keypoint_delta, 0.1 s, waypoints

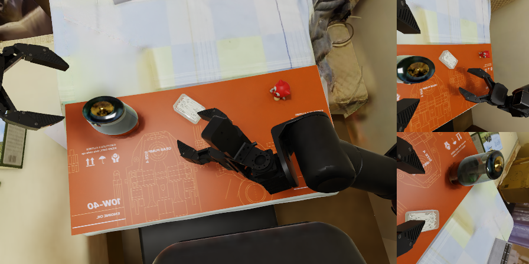R -19 666 146, -60 68 42, 57 0 82, 80. L -261 537 191, 74 67 1, 1 0 -100, 103. Camera 774, 0 98 20, 100 0 0

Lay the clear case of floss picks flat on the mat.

done
